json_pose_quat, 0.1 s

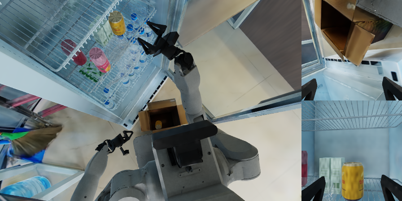R 565 10 1131, 58 68 45, 76 -65 0, 75. L 208 235 530, 23 -70 -67, -22 64 -74, 89. Camera 169 86 1746, 19 -5 -98, -25 -97 0
{"right": {"position": [0.565, 0.010, 1.131], "rotation": [0.358, -0.474, -0.219, -0.774], "gripper": 0.075}, "left": {"position": [0.208, 0.235, 0.530], "rotation": [0.061, -0.148, 0.903, -0.399], "gripper": 0.089}}

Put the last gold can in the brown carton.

{"right": {"position": [0.593, 0.034, 1.131], "rotation": [0.358, -0.514, -0.247, -0.739]}, "left": {"position": [0.207, 0.235, 0.530]}}
